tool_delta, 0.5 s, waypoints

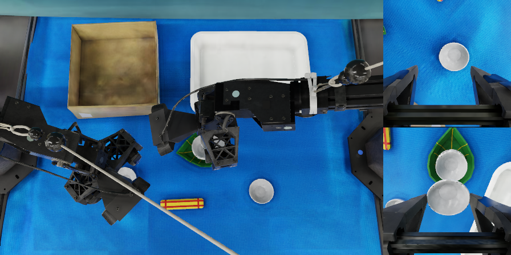R 48 679 176, -2 100 -1, -18 1 98, 55. L -145 703 107, 22 97 -5, -70 12 -70, 69. Camera 798, 0 96 28, 100 0 0

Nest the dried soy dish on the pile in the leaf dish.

R495500514500498521459 L494508522488484511501
